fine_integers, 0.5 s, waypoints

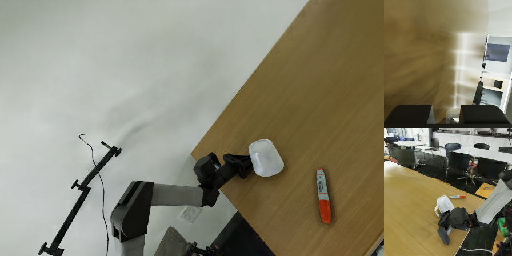R 575 27 20, 90 -20 -40, 39 -8 92, 5. Camera 372 -399 547, 28 84 -46, 46 -54 -71
57463,2699,2031,16207,13101,8478,516

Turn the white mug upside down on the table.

57306,2723,1699,16468,13357,8206,2016
